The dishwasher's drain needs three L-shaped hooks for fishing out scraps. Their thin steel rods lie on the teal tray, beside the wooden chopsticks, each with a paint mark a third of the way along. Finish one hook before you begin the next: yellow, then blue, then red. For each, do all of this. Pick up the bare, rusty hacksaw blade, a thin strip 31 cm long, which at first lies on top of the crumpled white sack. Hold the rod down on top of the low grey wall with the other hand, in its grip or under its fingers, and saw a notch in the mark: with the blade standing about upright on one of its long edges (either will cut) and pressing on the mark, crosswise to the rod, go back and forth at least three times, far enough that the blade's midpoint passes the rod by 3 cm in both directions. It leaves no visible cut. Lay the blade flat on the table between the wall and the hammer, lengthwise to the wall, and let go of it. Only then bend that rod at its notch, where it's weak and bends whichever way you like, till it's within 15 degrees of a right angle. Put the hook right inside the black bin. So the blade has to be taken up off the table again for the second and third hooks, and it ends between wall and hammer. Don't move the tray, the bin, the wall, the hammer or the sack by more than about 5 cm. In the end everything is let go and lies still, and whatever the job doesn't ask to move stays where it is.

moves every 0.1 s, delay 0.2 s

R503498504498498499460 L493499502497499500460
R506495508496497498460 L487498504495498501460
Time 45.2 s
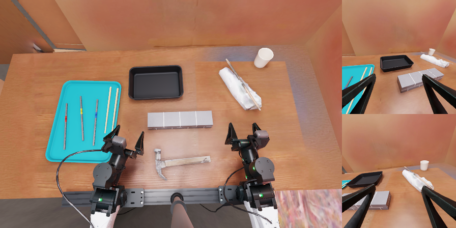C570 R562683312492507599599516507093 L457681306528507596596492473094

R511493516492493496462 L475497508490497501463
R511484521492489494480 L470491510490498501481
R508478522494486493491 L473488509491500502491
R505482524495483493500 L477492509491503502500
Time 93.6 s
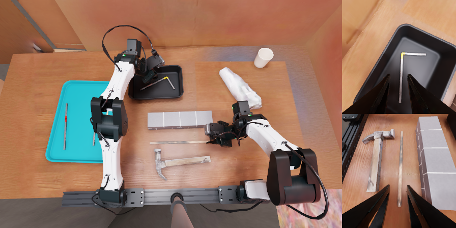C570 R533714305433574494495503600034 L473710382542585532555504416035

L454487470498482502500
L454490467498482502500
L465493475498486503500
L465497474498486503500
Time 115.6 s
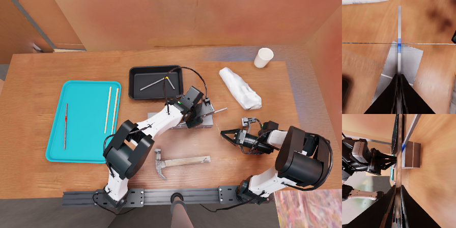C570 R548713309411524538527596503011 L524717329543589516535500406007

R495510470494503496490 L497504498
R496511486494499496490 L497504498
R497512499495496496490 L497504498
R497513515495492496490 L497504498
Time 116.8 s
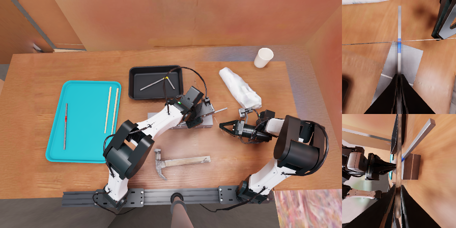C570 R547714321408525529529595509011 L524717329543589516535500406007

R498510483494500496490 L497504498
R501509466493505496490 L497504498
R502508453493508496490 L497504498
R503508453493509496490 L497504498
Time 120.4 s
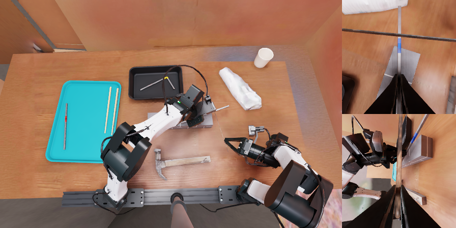C570 R548700300414524545529596505011 L525713330545587518535502406007

hold
hold
R500498500501498498490 L493497501
R500496500502497497490 L487493502500501501494
R500494500505493493490 L474489504500503501494
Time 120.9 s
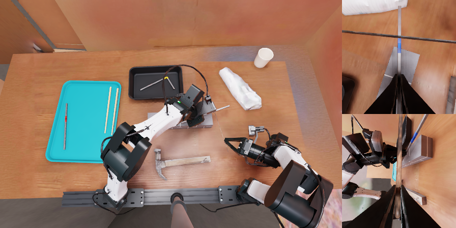C570 R548700300414524545529596505011 L525712329545587518535501406007

R500494500507490490490 L464488505500505501494
R501496500509488489490 L462490504500506501494
R501499500510487488490 L460497501499508502494
R500501499511486487490 L458504497498509502494
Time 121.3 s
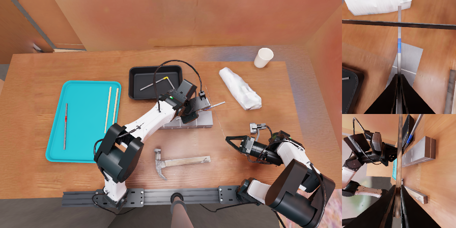C570 R549696301413525542531595508011 L518707333546587519535502406007

R499500498512485487490 L455508496497510503494
R498502497509488490490 L467510493497508502494
R498504498509488490490 L469510492497509502494
R497504498508487490490 L466511491496509502494
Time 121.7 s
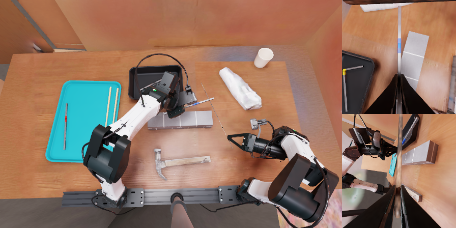C570 R550694302411530535538590520011 L504704336546587518531502405007

R498503498509486489490 L458511493496509502494
R498504497507489492490 L468510494498507501494
R497506497507488492490 L470509494498509501494
R496506498507487491490 L467509492497509501494
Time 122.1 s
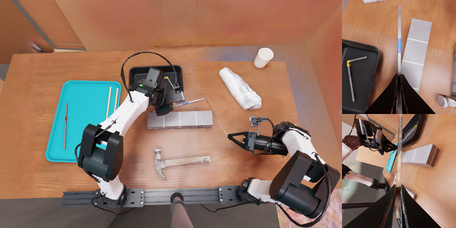C570 R551694302411534529543585532011 L493704338546588514527502404007

R496506499509486490490 L460509495497510501494
R497505497506489492490 L471508498498508500494
R497506497506489493490 L473507500499509499494
R496507497507488492490 L471508501498509499494
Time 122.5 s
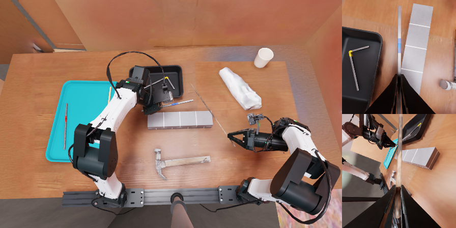C570 R551694303411538524545578543011 L481704337546588511523500403007

R495507498508486491490 L463511501497509499494
R496506497506489493490 L473515501497508500494
R496507498506489493490 L474517500497509500494
R496507498507488492490 L471517499496509499494
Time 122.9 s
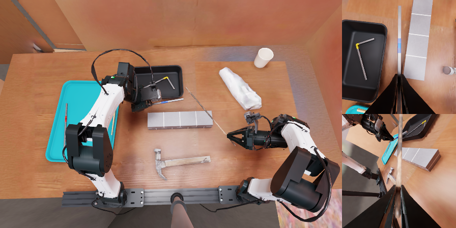C570 R550695303411542518545572553011 L469702340546588511518502402007

R495507498509486491490 L463517501496509499494
R496507498507489493490 L472517501496507499494
R496508498508488493490 L474518500496508499494
R496509499510487491490 L471518499496509499494
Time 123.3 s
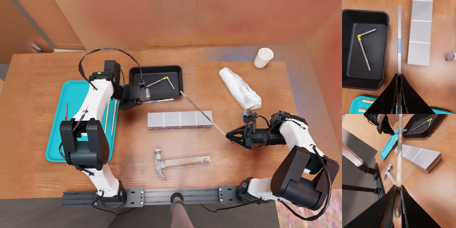C570 R549696304412546513543565563011 L458703341546589508514502401007

R496508500510487491490 L472519500496508499494
R495509500511485490490 L477519499496507499494
R494509500513483489490 L487518497496506499494
R492512500515481488490 L494517495495505499494
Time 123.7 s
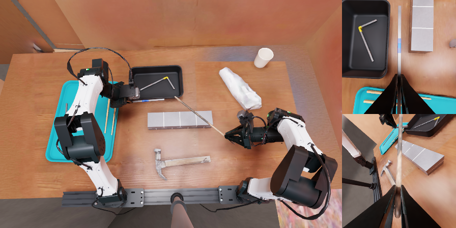C570 R548697304414550508540556573011 L448704343546589506509502400007

R491513500516481488490 L497516493495504499494
R489514500516481488490 L499516493494502499494
R488515500516481488490 L500516492494502499494
R485517499516481488490 L500516492494501499494
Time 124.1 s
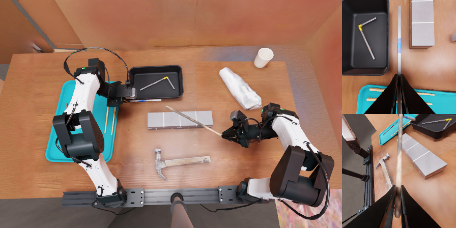C570 R546700305418558502530540587011 L445705344546589506505504400007

R484520498516481488490 L500516492493501499494
R482525495515481489490 L500514493494501499494
R481530492513482490490 L500510496496500499494
R482535491510485490490 L500504498
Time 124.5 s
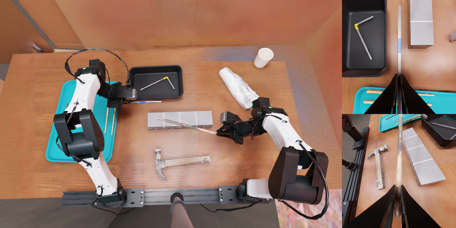C570 R541705308425566500515518597011 L446707343546589502504500400007

R485538490507488491490
R489536488503491492490
R493534486499494493490
R495530487497496494490
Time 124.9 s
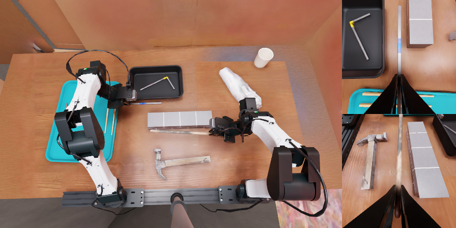C570 R535713310430572500500500600011 L445709342547588501504499400007

R497527487496498495490
R498524487496499495490
R498520487496499496490
R497519488496500496490
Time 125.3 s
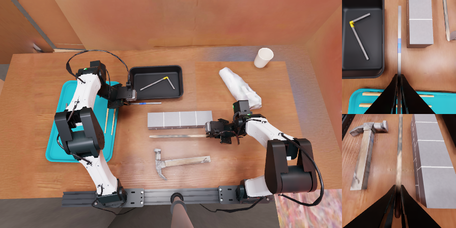C570 R534720310433574499496497600011 L445709342547588501504499400007

R498517488496500496490
R498517487495500497490
R499517487495500497490
R499516487495500497490
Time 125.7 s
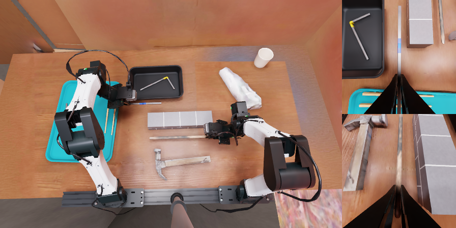C570 R534723310434575499495496600011 L445709342547588500504498400007

R499513487495500498490
R499511488496500498490
R499510488496500498490
R499509488496500498490
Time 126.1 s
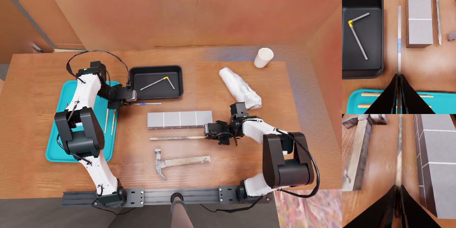C570 R534725310435576499495497600011 L445709342547588500504498400007

R499509488496500498490
R499509488496500498490
R499507490497500498490
R499504495
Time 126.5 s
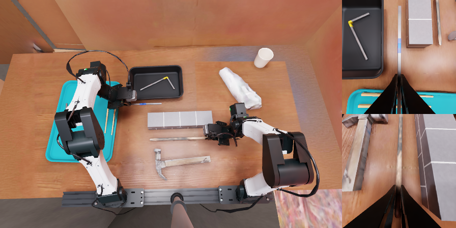C570 R534726309435576498494498600011 L445709342547588500504498400007

R500502498
hold
hold
hold
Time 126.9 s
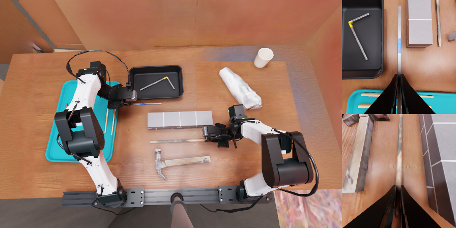C570 R533728307436577496495500600011 L446709342547588500504498400007

hold
R499499500500500500525
R499498500501500500525
R499491500504500501517
R500483501507500501500
